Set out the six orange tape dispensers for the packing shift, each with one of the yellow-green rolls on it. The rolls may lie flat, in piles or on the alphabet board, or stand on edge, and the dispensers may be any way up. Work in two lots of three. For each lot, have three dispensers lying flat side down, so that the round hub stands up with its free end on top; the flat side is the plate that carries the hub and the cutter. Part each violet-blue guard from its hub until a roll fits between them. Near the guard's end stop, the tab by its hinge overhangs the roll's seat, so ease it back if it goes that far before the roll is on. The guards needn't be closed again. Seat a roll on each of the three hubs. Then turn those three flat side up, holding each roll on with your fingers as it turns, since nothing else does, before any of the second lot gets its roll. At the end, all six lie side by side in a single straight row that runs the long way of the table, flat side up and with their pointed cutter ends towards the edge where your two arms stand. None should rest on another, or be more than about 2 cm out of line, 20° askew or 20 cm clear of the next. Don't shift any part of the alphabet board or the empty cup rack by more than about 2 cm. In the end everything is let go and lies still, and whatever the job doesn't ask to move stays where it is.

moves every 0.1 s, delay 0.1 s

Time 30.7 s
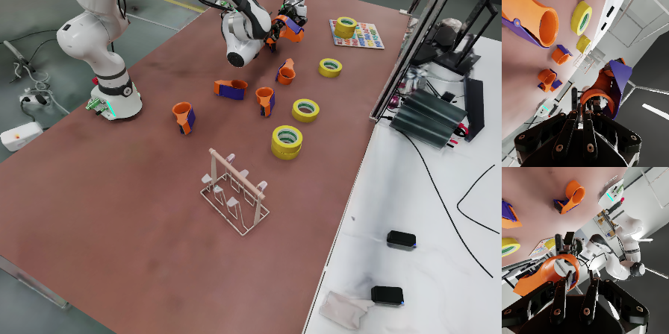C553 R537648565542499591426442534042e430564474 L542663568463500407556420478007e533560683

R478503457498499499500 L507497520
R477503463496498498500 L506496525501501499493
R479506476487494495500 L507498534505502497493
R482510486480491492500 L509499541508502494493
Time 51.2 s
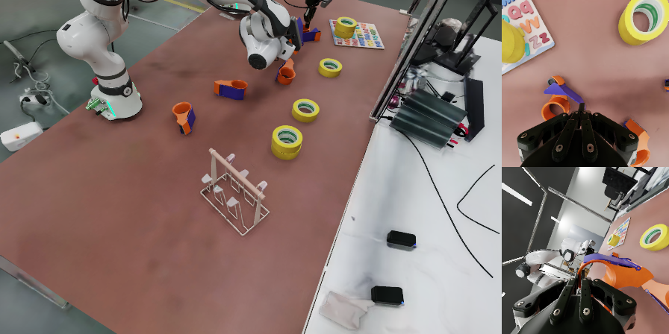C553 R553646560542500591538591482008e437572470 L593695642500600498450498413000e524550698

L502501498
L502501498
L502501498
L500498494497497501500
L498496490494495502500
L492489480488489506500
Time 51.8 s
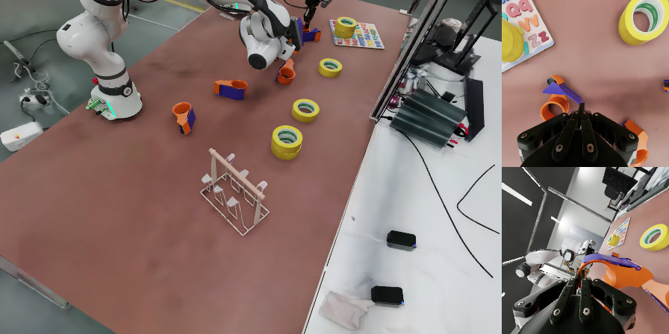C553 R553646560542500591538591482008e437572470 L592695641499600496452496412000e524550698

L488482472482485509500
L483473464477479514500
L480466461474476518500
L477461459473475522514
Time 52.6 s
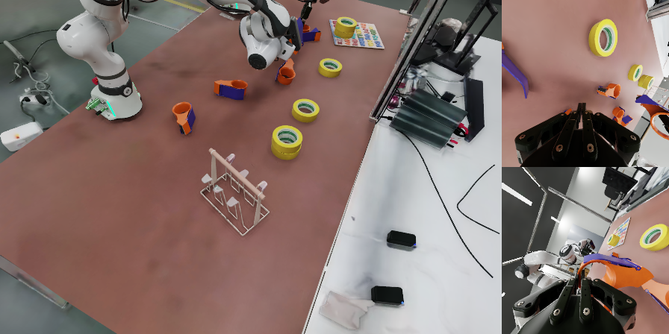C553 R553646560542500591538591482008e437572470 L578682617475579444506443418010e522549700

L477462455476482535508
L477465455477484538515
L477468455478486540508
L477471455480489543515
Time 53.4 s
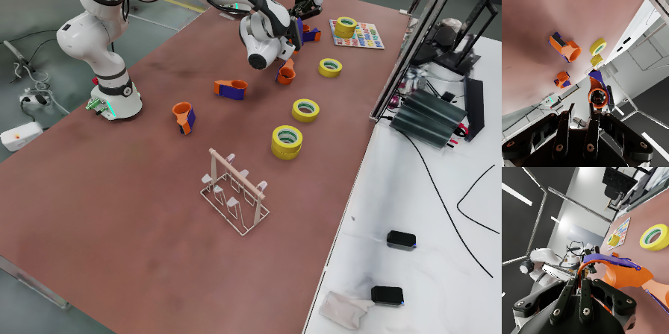C553 R553646560542500591538591482008e437572470 L562660589460515409572444459040e534554698

L486491464495501519500
L488494470498502512500
L490495475500502509500
L493497485502502507500
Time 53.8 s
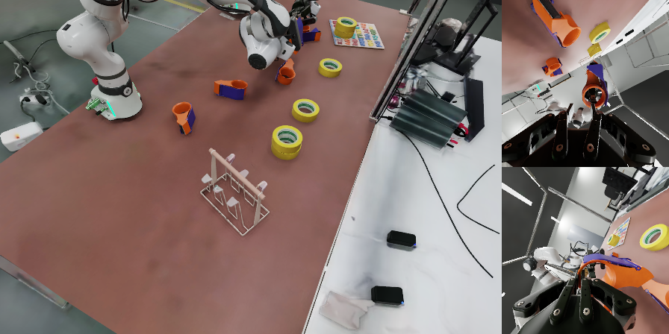C553 R553646560542500591538591482008e437572470 L558658580460501408581453464043e540559694

L495499492503502506500
L497501496503501505500
L498501498503501504500
L497502498503501504500
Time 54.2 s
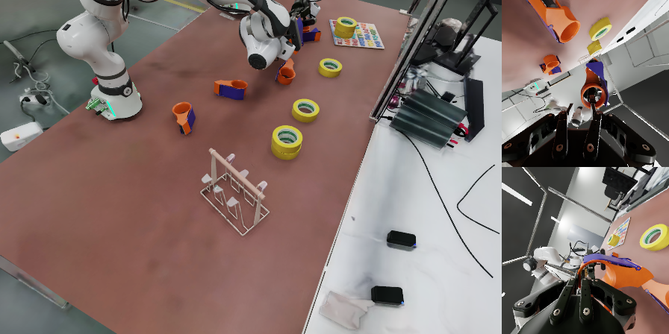C553 R553646560542500591538591482008e437572470 L557657577460499409581454465043e541560693

L497502498503501504500
L497502498503501504500
L497502498503502504500
L496502498503502504500
L496502498503502504500
L496502498503502504500
L496502498503502504500
L496502498503502504500
L497502499503502504500
L497502499502501502500
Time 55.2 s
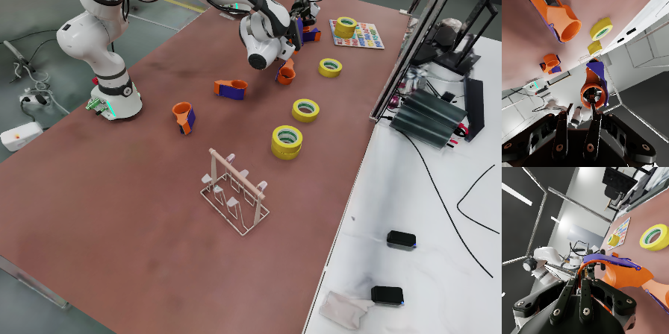C553 R553646559542500591538591482008e437572470 L557656577460499409582456464043e541560693

L498503500
L499503500
L499503501
L499503501
L499503501
L499503501
L495503491503501503500
L490502481505501505500
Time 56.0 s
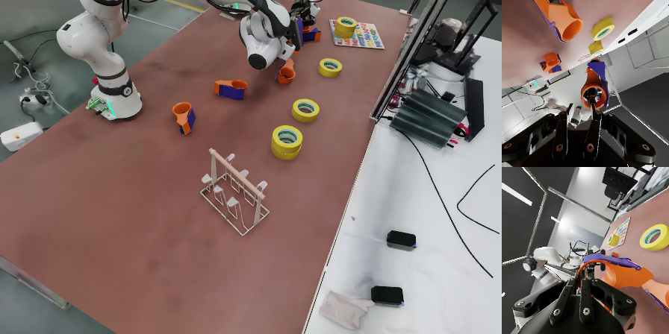C553 R553646559542500591538591482008e437572470 L556657576459499409583457463043e540560693

L486500473505501507500
L485499467505500507500
L489499472504499505500
L493500478502499503500
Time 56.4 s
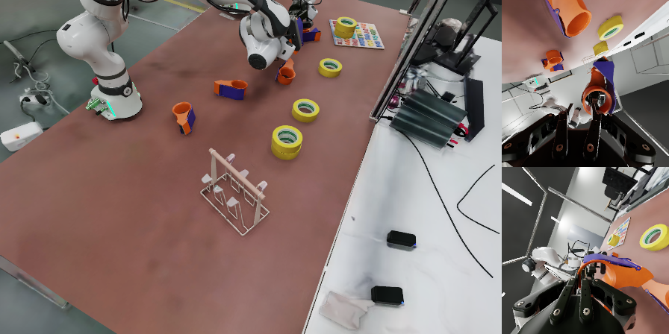C553 R553646559542500591538591482008e437572470 L552657569458502409584464460043e540560691

L497500484
L500501487
L501501487
L500501487
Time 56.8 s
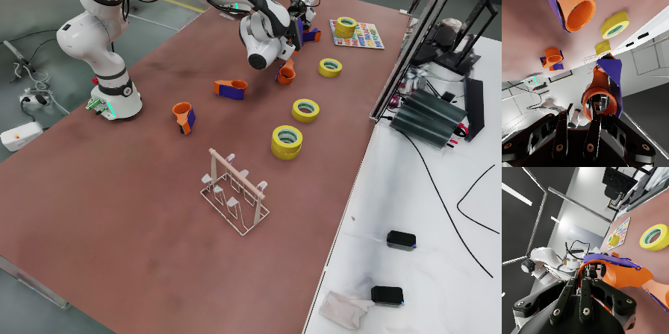C553 R553646559542500591538591482008e437572470 L549657565457502410585466459043e539561688

L500500489
L501500493
L502500496500498501460
L503500497500498501460
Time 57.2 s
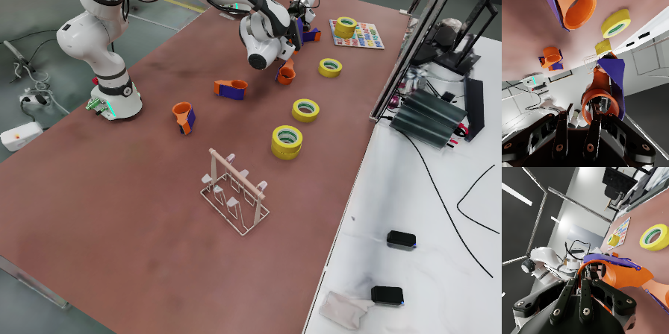C553 R553646560542500591538591482008e437572470 L548657562457502410585467459042e540561687

L503500498500498500460
L503500498500499500476
L501500499500499500492
L501500499500499500493
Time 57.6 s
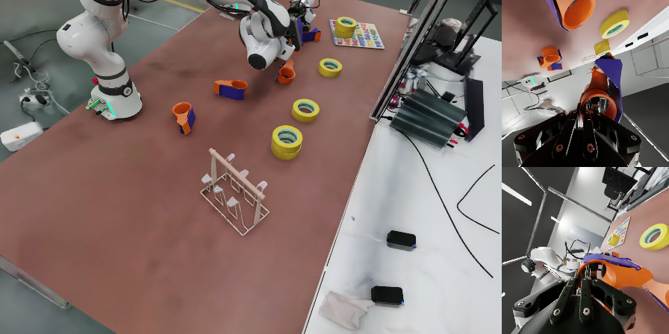C553 R552646560542500591538591482008e437572470 L549657562459502409586467460008e540562687

L501500499500499500493
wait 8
R501499500500500500534
R500499500500500500534
R500499500500500500533
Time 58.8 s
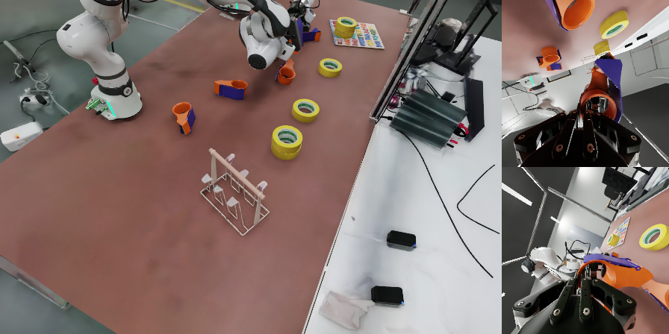C553 R553646559542500591538591482015e437572470 L549657562459502409586467461008e540562687

R500500501500500500520
R499502501500500501507 L498499501
R499502501 L498498501
R499502501 L498498501
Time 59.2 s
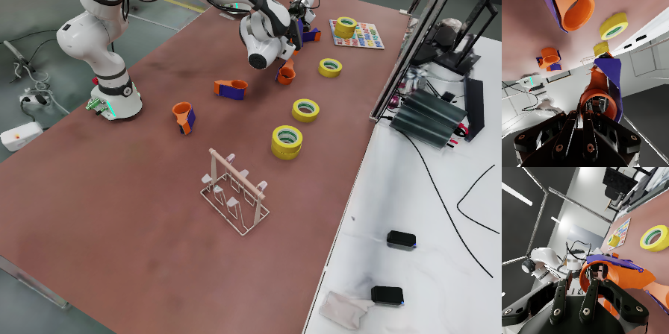C553 R553645559542500591539591482041e437571470 L550657561460502409586467461008e540562687

R499502501 L498498501
R499502501 L498498501
R499503501 L499498501
R499502501 L499498501
R499502501 L499499501
R496502494 L499499501
R493502487 L499499501
R486502471 L502498507
R478503457 L504498513
R473504456 L507498519
R471506462497498502500 L509498524500501499493
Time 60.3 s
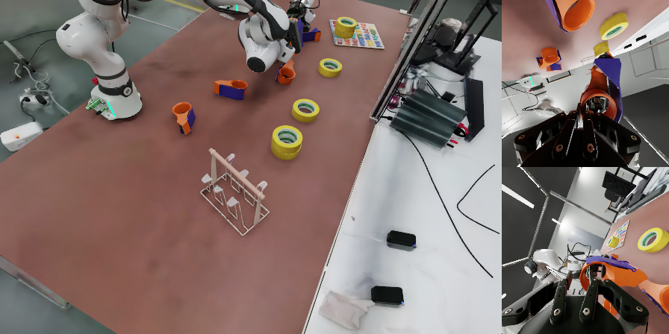C553 R552645552544498590538591483041e435570469 L550658562460502408586468461008e540562687

R463512471491496505500 L511501526502502492493
R456517478487494508500 L510503527504503485493
R440523475479492514500 L513510533508506473493
R428529468473491518500 L517516538513507463493
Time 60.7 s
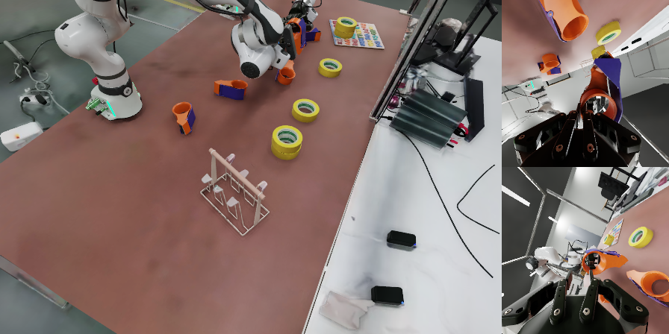C553 R545648543541505591535591479041e429565467 L554660566461506408584462461008e539561689

R419533459467492520500 L523520543516511456493
R414534454465493521500 L525521546518513452493
R411536453463493521500 L526522547519518450493
R411537452463494521500 L526524547520521451493
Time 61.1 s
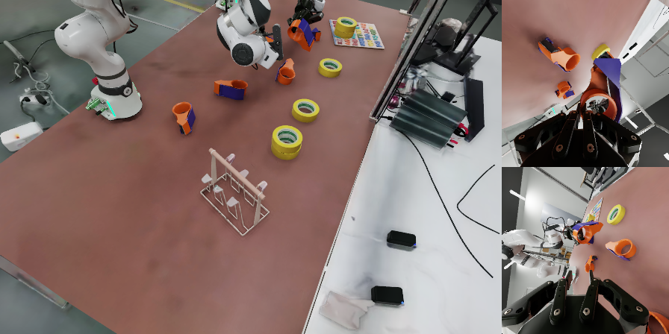C553 R525657533528539588520587455041e416556474 L562668576462537415559439447008e533556692

R412537452463494520500 L527525547520525453493
R413537452464495519500 L529526547521527455493
R415537452464495519500 L530526546521530458493
R415537451463495518500 L531526546522532460493
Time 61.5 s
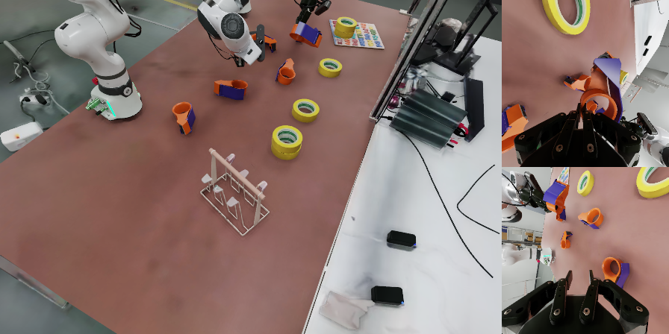C553 R500667520510572569507569428041e400549483 L571677588470570436511436424008e527553692

R417536451463495518500 L532526546523535463493
R418535452463495517500 L533526546525536466493
R418534453462495516500 L534525544527536471493
R419533452462495515500 L535526542528536474493
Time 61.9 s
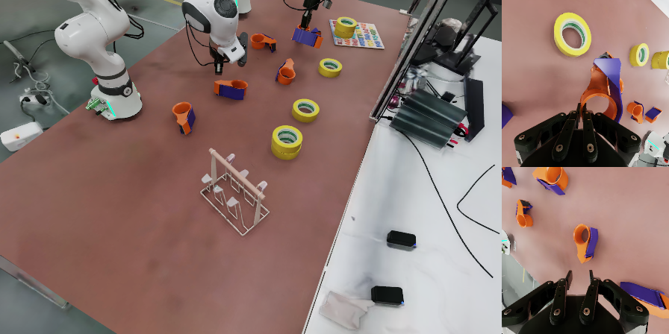C553 R477678506489591539500540408041e389548490 L579685601482592465460461417008e526553691

R426530454464495513500 L532526534525531480493
R433527455467495511500 L530526527522526485493
R448526462475495508500 L523530519516518491493
R461526468482496505500 L519534513512511494493
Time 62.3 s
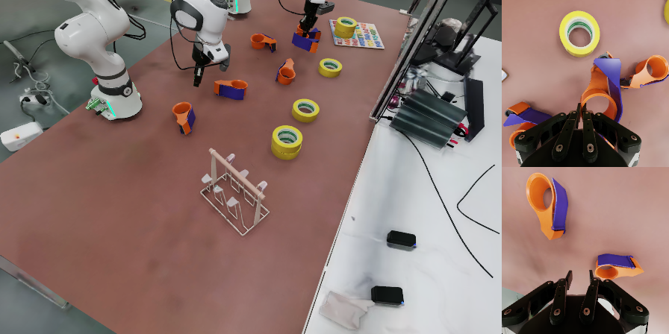C553 R455687496473596507500507400041e382548497 L586693611496600492429491430008e527555687

R476524476489497502500 L515531509508505496493
R485521482493497501500 L514526506505502497493
R493514488496497500500 L513515503503501497493
R497510492498497501500 L513507503503501497493
